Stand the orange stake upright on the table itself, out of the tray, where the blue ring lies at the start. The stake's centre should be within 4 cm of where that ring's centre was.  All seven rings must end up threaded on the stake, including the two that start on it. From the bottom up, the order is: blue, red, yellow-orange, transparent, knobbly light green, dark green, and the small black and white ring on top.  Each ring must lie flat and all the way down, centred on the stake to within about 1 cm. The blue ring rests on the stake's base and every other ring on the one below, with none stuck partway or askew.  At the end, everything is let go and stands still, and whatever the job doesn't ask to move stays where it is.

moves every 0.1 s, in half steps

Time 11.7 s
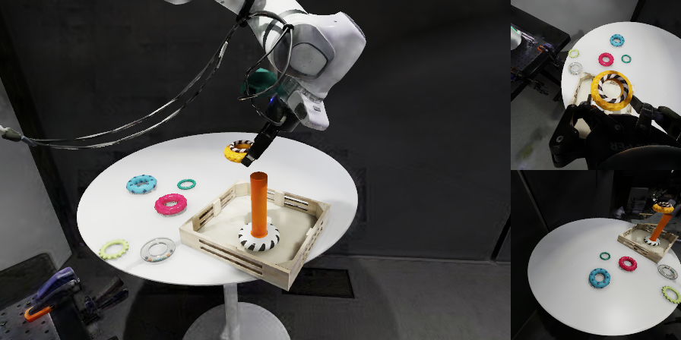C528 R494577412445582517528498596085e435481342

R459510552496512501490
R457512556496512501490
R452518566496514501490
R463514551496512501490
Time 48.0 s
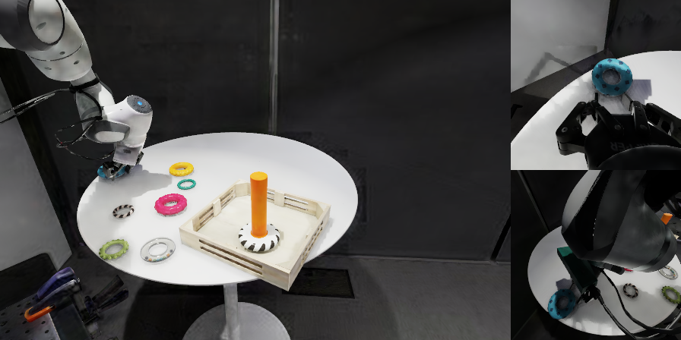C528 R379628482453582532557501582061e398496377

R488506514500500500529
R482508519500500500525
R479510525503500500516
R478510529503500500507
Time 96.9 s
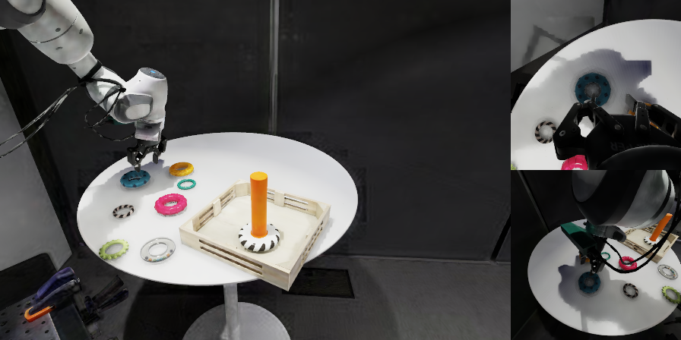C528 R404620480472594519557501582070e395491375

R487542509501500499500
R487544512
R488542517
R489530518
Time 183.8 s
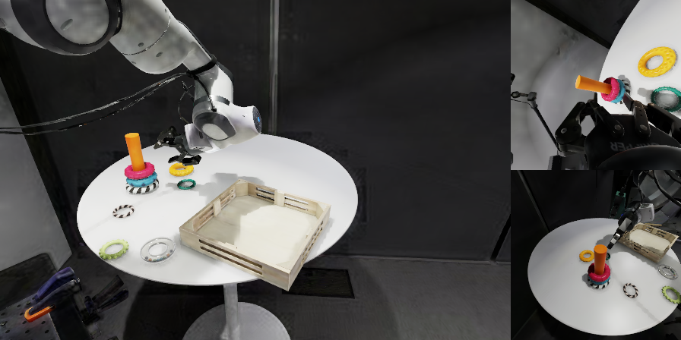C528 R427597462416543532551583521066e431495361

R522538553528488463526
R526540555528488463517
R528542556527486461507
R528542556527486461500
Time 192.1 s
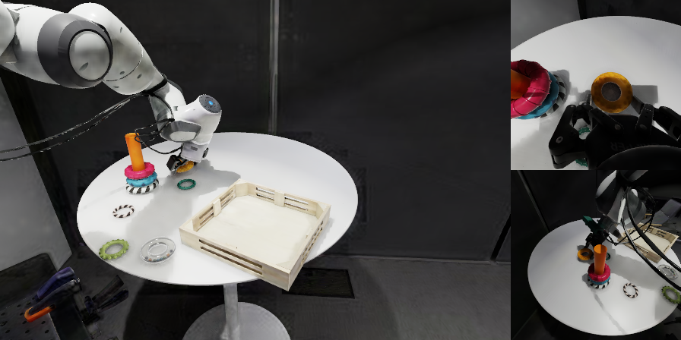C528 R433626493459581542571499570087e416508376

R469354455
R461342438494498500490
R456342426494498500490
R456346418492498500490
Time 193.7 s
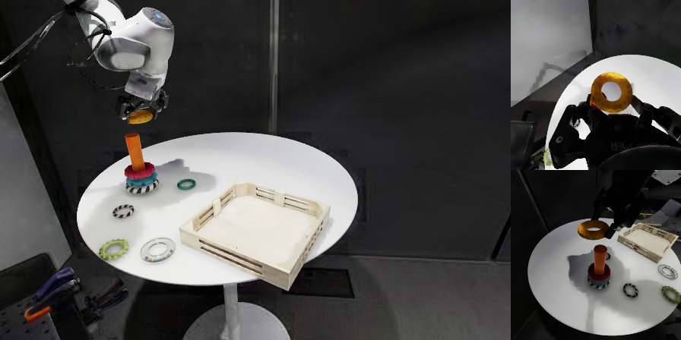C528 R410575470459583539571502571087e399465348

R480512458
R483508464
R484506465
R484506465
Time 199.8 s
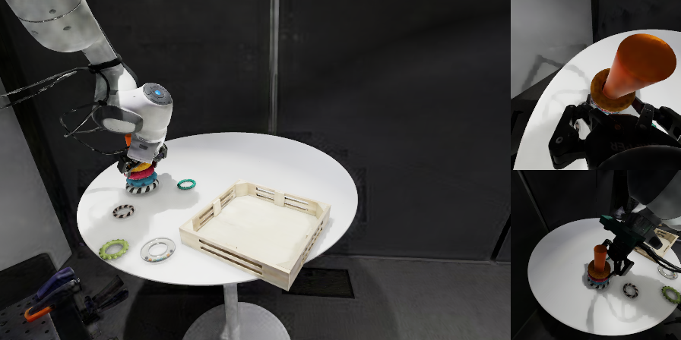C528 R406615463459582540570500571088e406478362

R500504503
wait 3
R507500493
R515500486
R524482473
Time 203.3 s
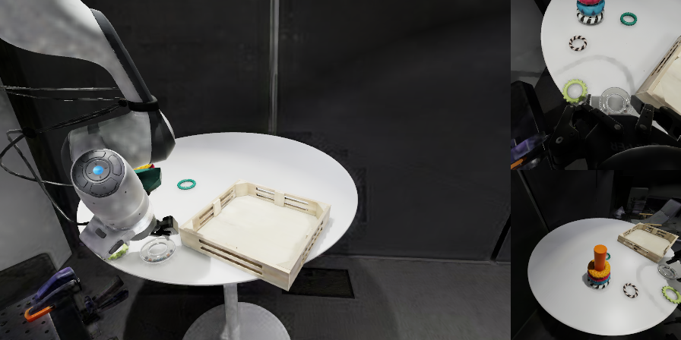C528 R436622389490584554598500518088e411462336

R520486454506512500500
R514486462506510500500
R510486469506508500500
R507484472506508500500
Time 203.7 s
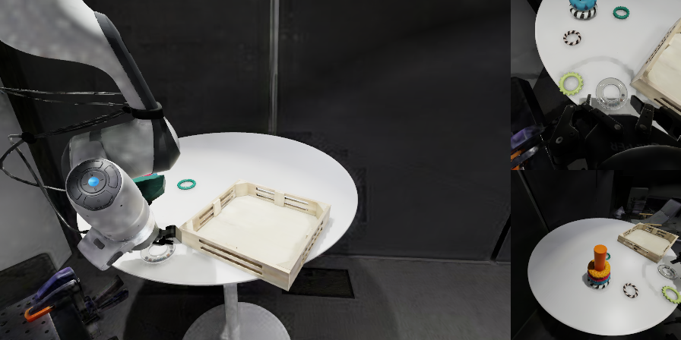C528 R439623384492583555599501514088e412462335

R507484475506506500500
R507484475506506500500
R507484475506506500500
R507484475506506500500
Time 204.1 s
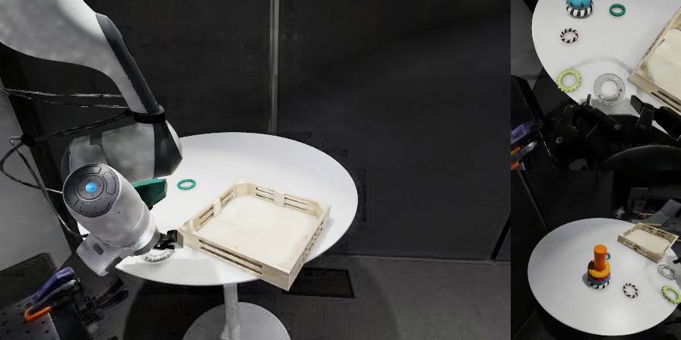C528 R440623381493583555599501511088e413462334

R504484480506506500500
R499484484506504500500
R496482490
R495482491
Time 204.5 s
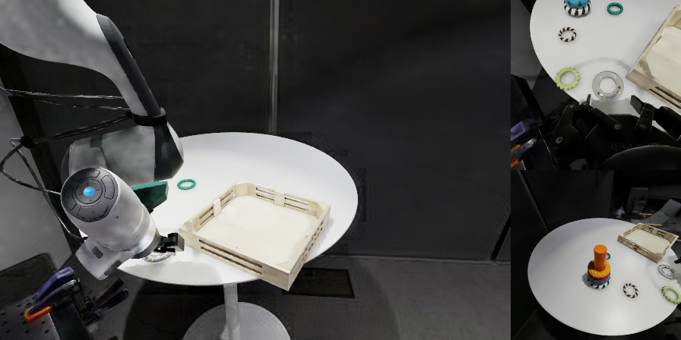C528 R441624380494583555600501510088e413462333

R496482493
R496482493
R496484493
R496486496
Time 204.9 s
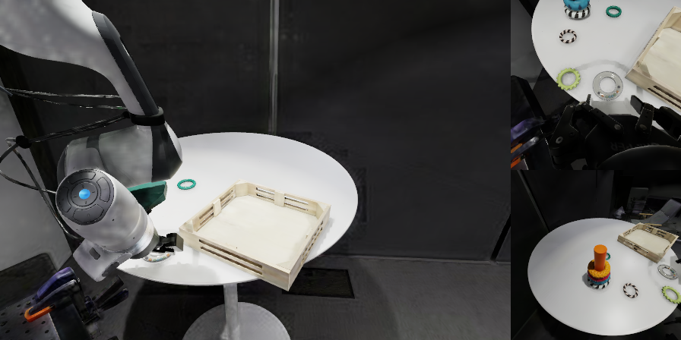C528 R441622379495582557600501509088e412461332

R496492498
R497496500
hold
R499504501
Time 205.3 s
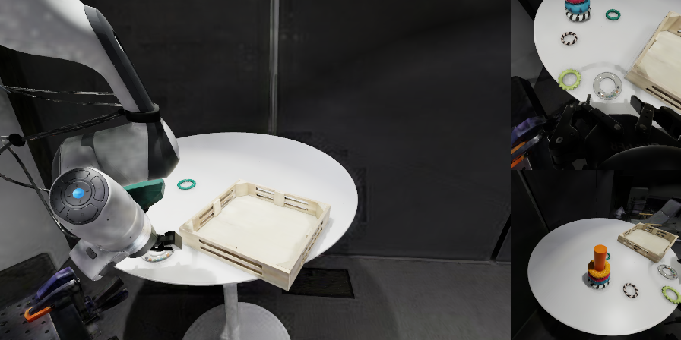C528 R441621379495582558600500508088e411460331

R499506501
R499506501
R499506501
R499506501
R500506500
R500506500
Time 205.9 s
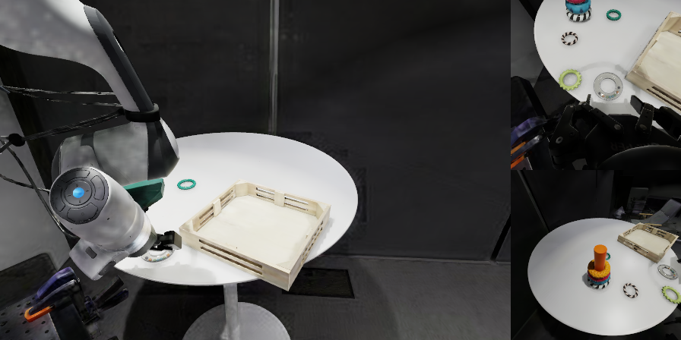C528 R440621379495582557600500509088e411460331

R500506500
R500506500
R501504501
R503504500
R504502502
R504502502
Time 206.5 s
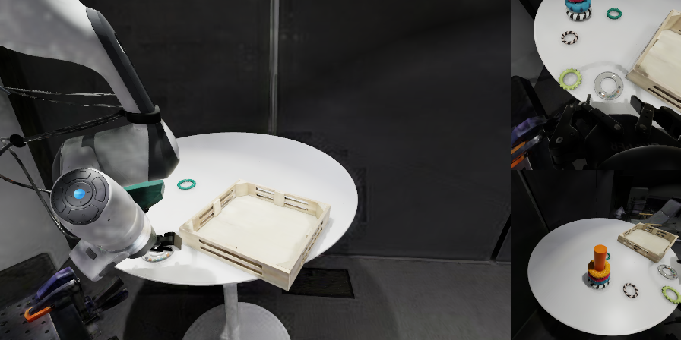C528 R440621379495582557600500509088e411460332

hold
hold
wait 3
R500512506
R500522511
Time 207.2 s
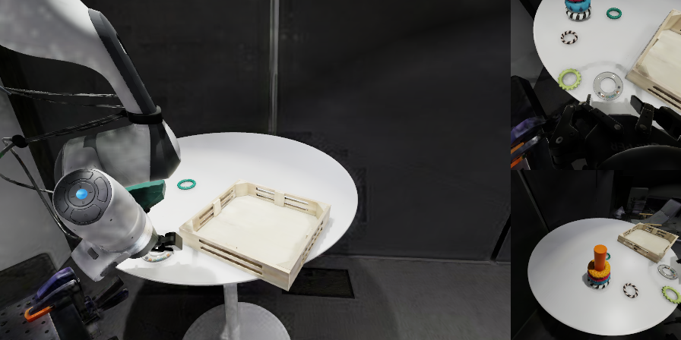C528 R441622379494582557600501509088e412461332

R501530516
R499534517
R499532517
R501528516
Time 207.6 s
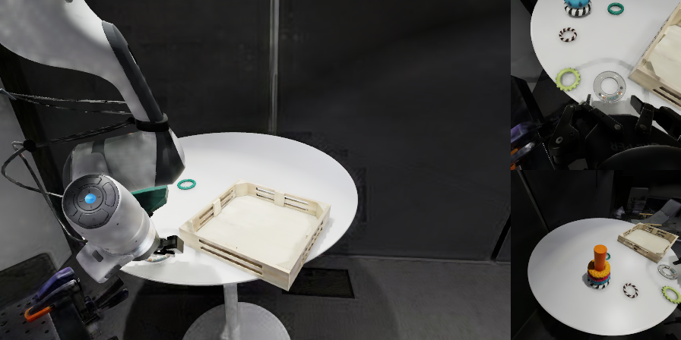C528 R440626381493582556600502509088e415463335

R501524516
R502518514
R502516517
R502514517
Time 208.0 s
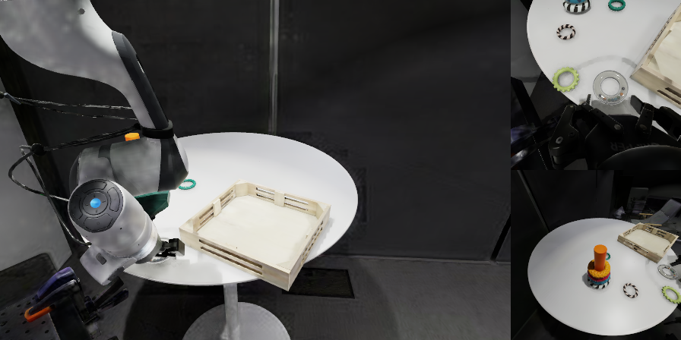C528 R440628382493583556600502509088e417465338

R502510514
R500506511
R500502508
R501500507
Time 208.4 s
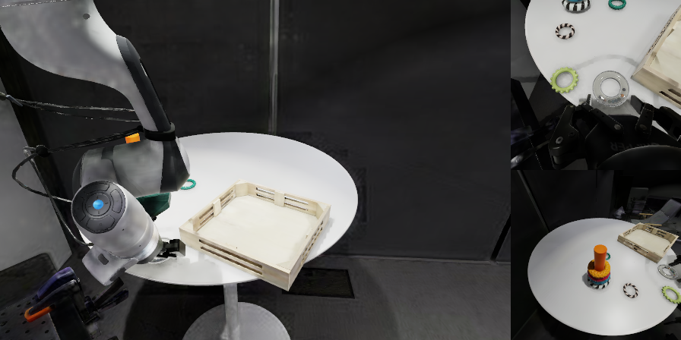C528 R440630383493583556600502509088e418466339

R501498507
R501498507
R500500506
hold
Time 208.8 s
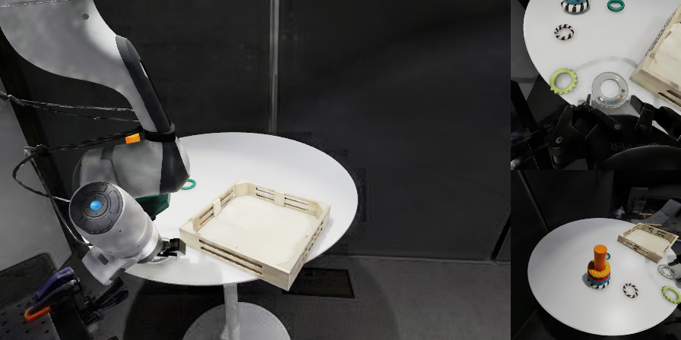C528 R441629384494582557600501509088e418466339

hold
hold
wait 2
R498498507
R499498514
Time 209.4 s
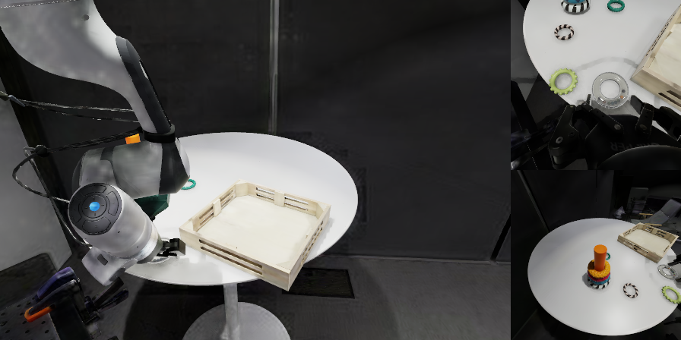C528 R441629384495582557600500509088e418467339

R498498518
R496500523
R498502518
R498502513
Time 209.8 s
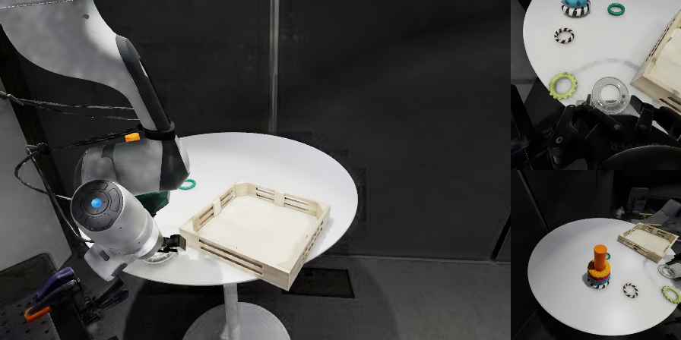C528 R440629387495581558600500509088e418467340

R500502506
hold
R500502500496502501460
R500502500496502501460
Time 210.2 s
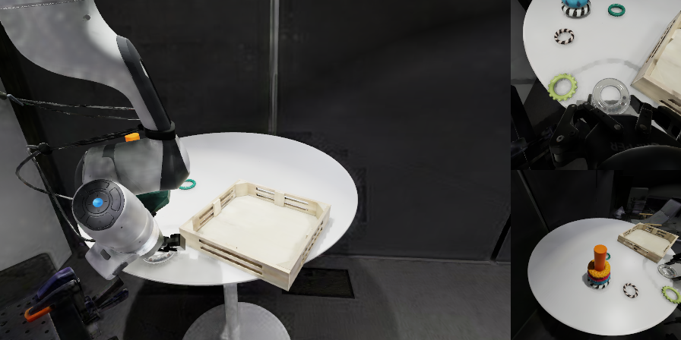C528 R440629388495581558600500510083e418467340

R500502500496502501460
R499502499496502501460
R497476500497502500460
R494452500499500501460
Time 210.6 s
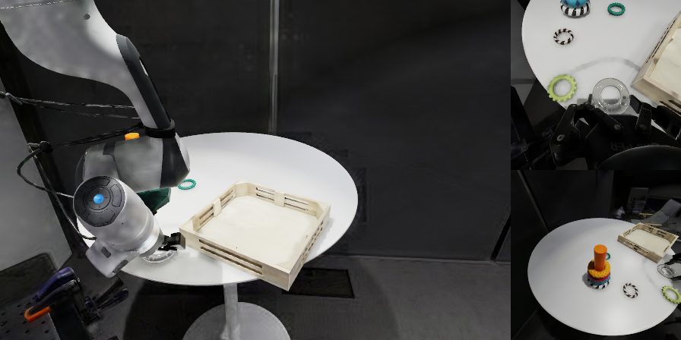C528 R440629388495582557600500509083e416466340

R481412509499490501490
R467374520500478500490
R454346527503468497490
R442330526503464497490
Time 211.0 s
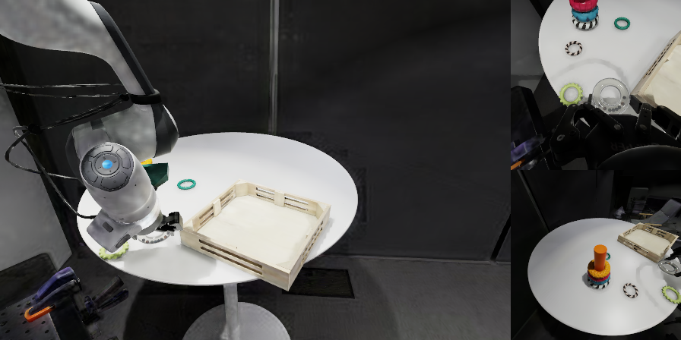C528 R437617393488583555598502519082e408460334

R452368510503474497490
R446372504503476497490
R440374504503472500490
R429368517501466501490
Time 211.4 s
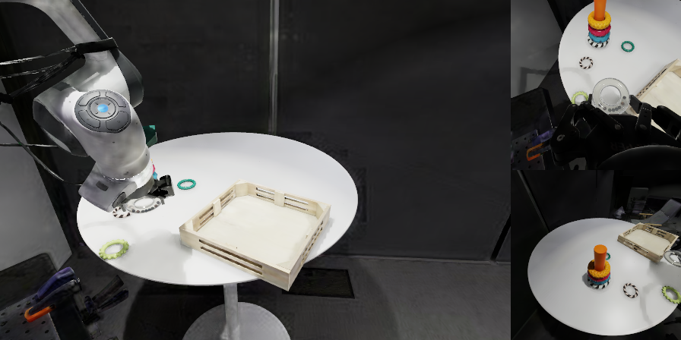C528 R432599398482583553595500532082e392453322

R421360530503464503490
R412366544503460503490
R409376552500458503490
R417406555500460503490
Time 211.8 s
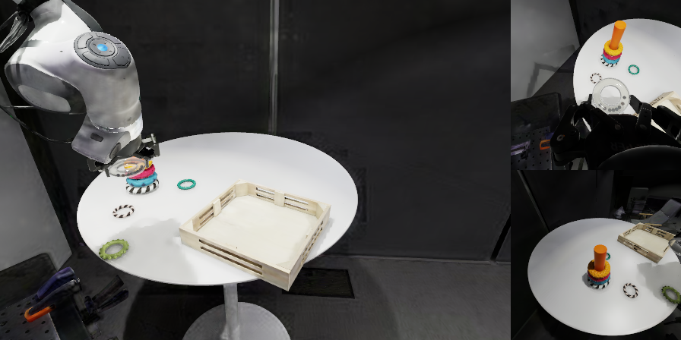C528 R422580408473582550587498550082e380451311

R428432561497464503490
R438456560496466504490
R447476566496466504490
R452492572494468505490
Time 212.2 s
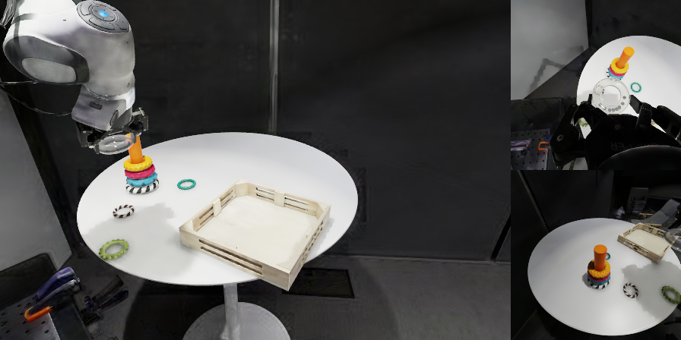C528 R413572419466582546578496563082e379451311

R455502578494468505490
R462512582493468507490
R467516588494468508490
R473516588494468508490
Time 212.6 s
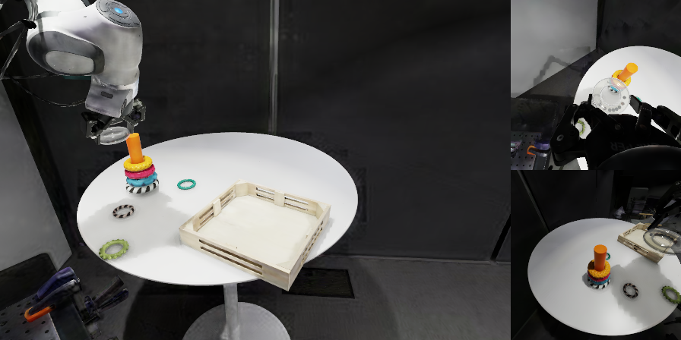C528 R407572432460582541568496573082e385452320

R481518591493470507490
R485520593494470505490
R488520593494470505490
R493522589494472505490
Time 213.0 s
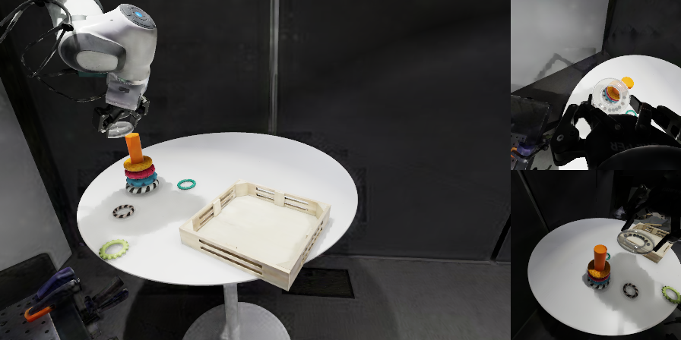C528 R404573446455582535558496581082e394456332

R499522581494474505490
R503520568493476504490
R507518554491480505490
R506514538493484504490
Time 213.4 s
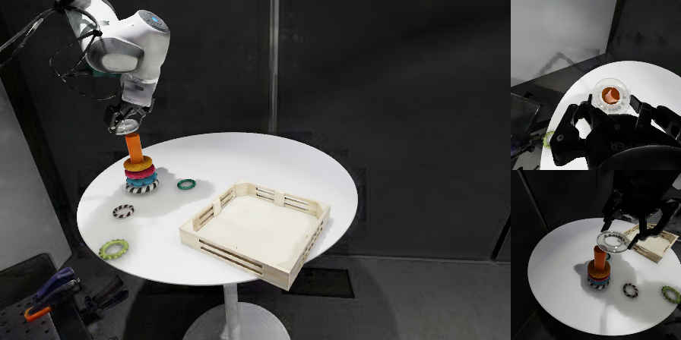C528 R404576458452582531550497586082e400461342

R508512526493486504490
R508510517491486503490
R507508510491488503490
R510506507491488503490
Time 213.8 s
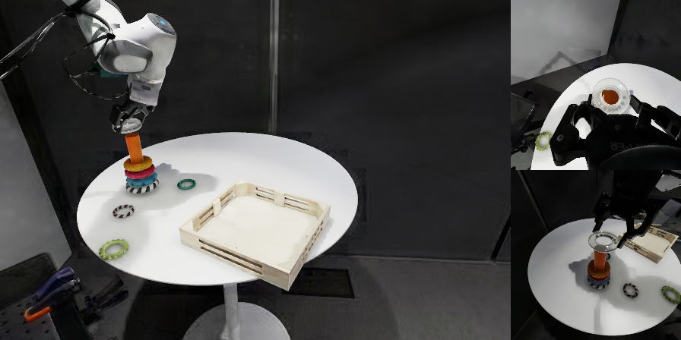C528 R404577464450581529547497588082e403465346

R510506505493490501490
R510506502493490501490
R510508502492490500490
R509506495490490501490
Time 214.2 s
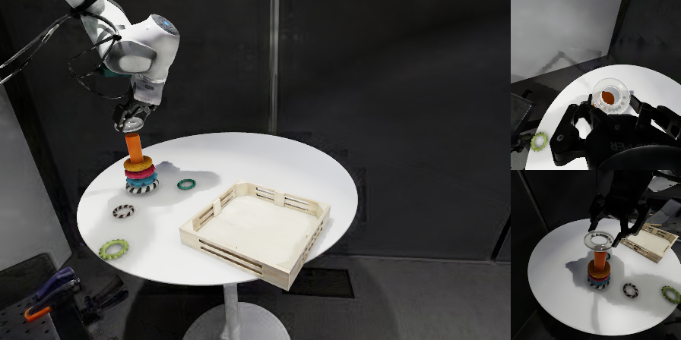C528 R404577467449581529545497589082e405466348

R509506489490492501490
R510506485490494501490
R511504482492494500490
R511504479492494500490
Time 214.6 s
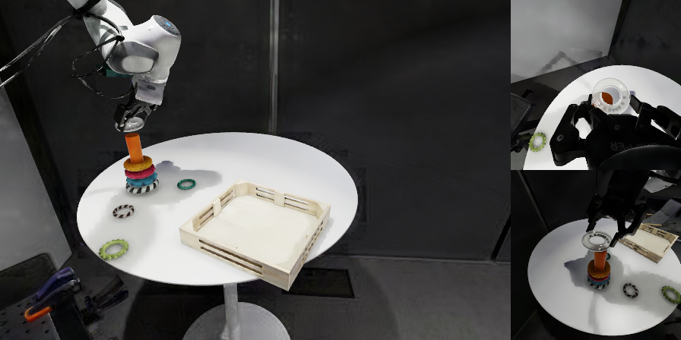C528 R404577468448581528544497590082e406467350

R509504478492494500490
R509502481493496501490
R506502486
R502500493
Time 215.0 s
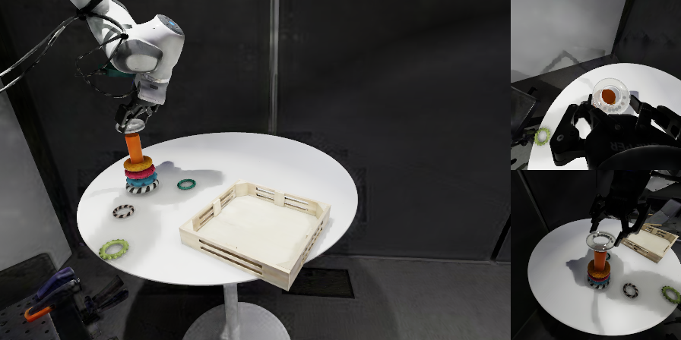C528 R405578465448582524542500591082e406467350

hold
hold
hold
hold
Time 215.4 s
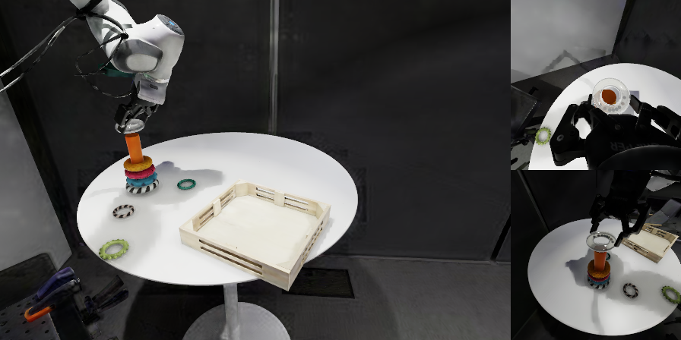C528 R405578465447582524542501591082e406467350

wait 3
R503508500
R504516499
R504526499
R503536500
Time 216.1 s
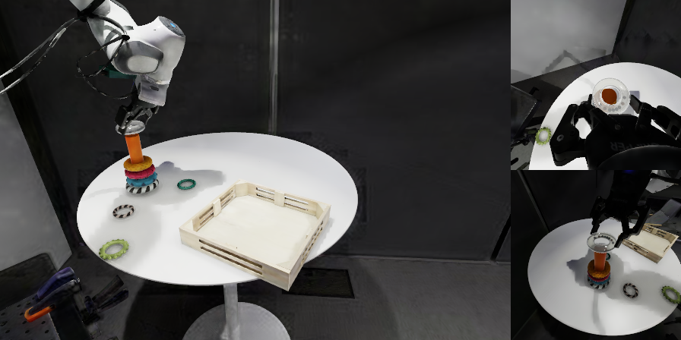C528 R405579465447582523542502591082e406468350

R501546501
R503554503
R501572504
R501588504504498496490
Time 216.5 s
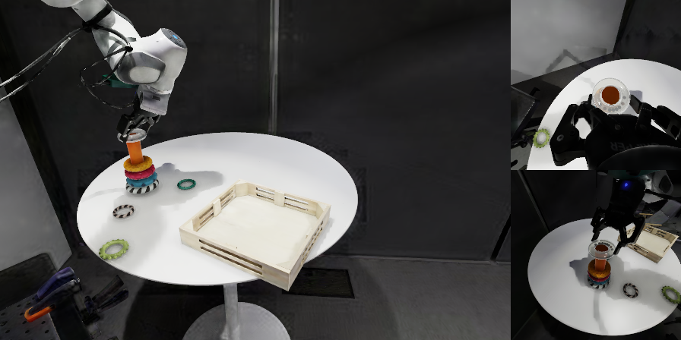C528 R405587464447582522543503590082e408471353

R501578504506498497490
R500578506506498497490
R501574504506498497490
R501558507507498499490
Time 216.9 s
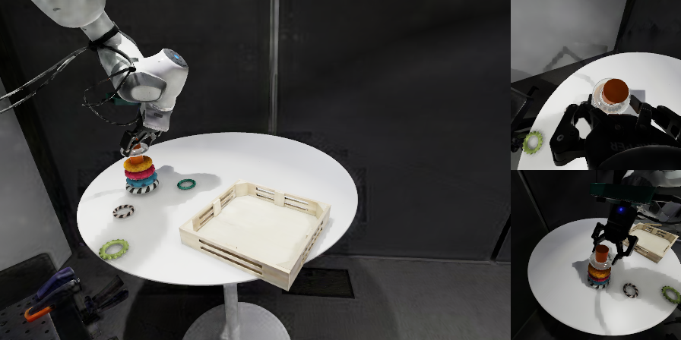C528 R405598464448582521543504590082e410475357

R501544510507498499490
R502526511507498499490
R502514511507500499490
R501506510507500499490
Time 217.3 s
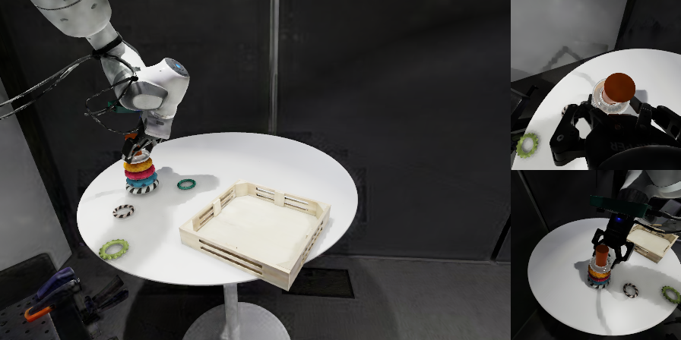C528 R405603464447582521542504590082e412477359

R501504510509498497490
R501504510507498499514
R500504508507498499506
R500504508506500500506
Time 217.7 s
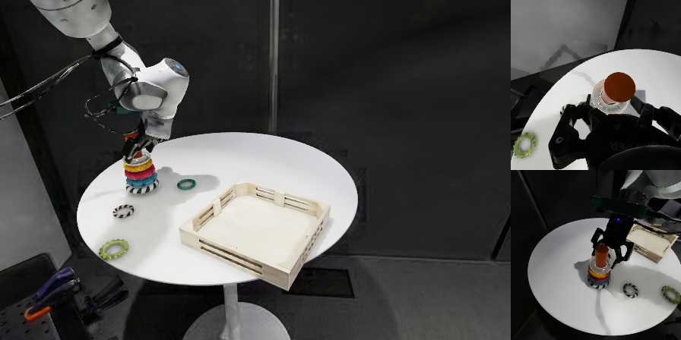C528 R405603464448583522542502591088e412478359

R500502506
R513484493503500497500
R526464481500500494500
R534462452497490491500
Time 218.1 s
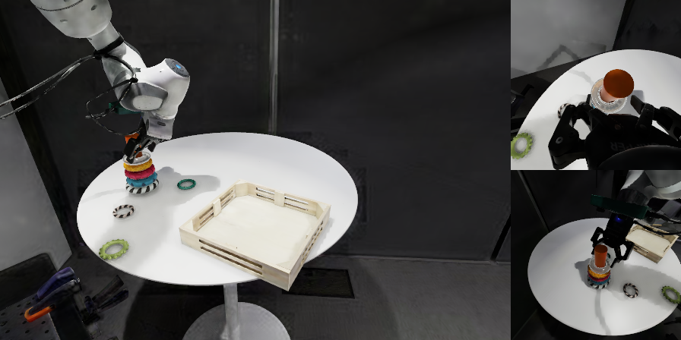C528 R407602465449583524542500591088e411477359

R538462424495480488500
R530470409492476488500
R527482391492472488500
R524490379492468488500
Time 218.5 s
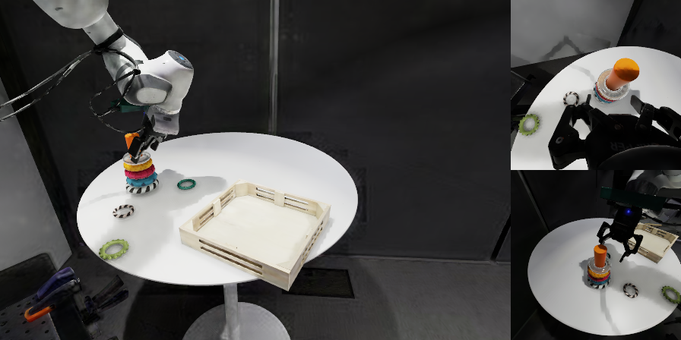C528 R413600458451585519532498595088e410474355

R520496378490468490500
R517500372491466487500
R516500370491466487500
R513500376492468488500
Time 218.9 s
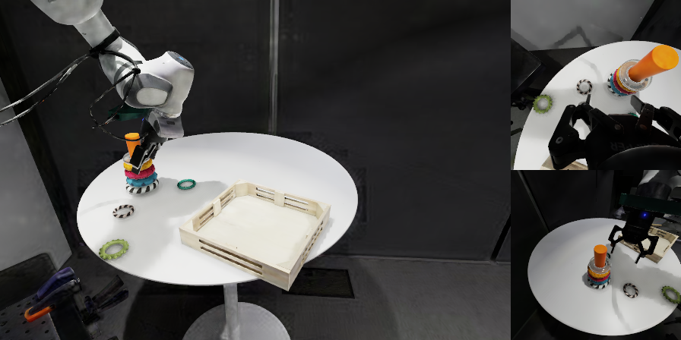C528 R416602444454588510517498598088e410470351

R510500373492466488500
R507502370493464487500
R506502374493466487500
R503506374495466486500
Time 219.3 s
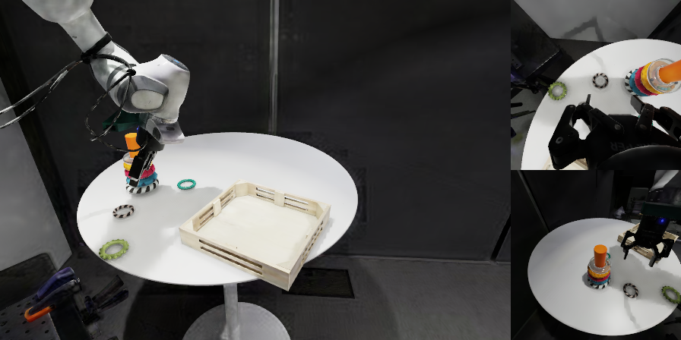C528 R417605431457590502501499600088e408467347

R503508374496466484500
R503510383498468486500
R499514381499468484500
R497516380499468484500
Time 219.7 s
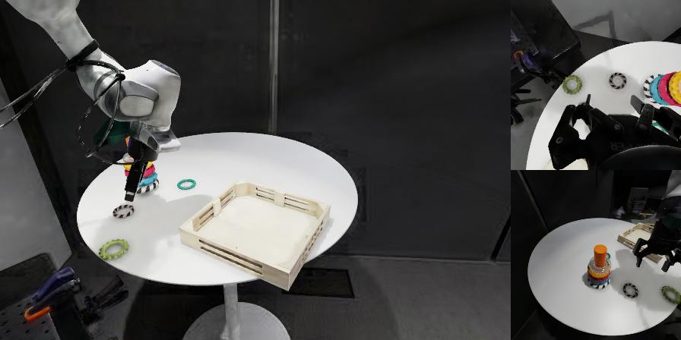C528 R416608418462592496486499599088e405464344

R498516384499468484500
R496516387499468484500
R495514395501470486500
R495512406501474486500
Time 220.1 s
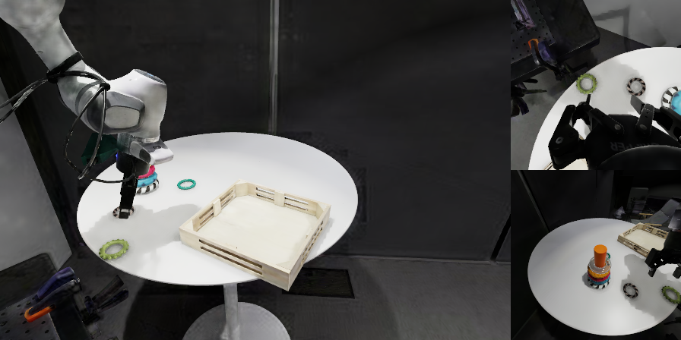C528 R415613405468594492472499596088e403461341

R494508418502478487500
R497502432500482489500
R496498443499484490500
R496496449500486492500
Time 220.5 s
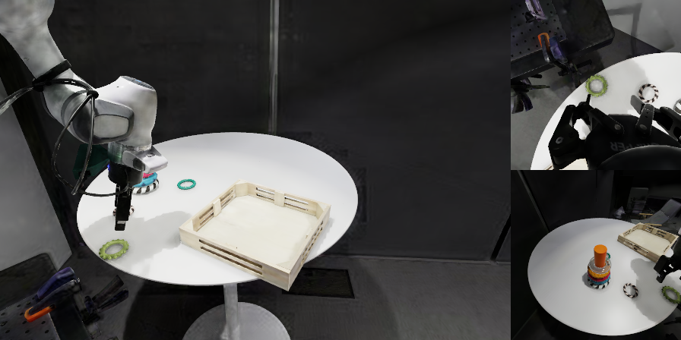C528 R415615398472595490465499594088e402460339

R496496455500488492500
R496496457499488493500
R494496459499488493500
R494496462499488493500
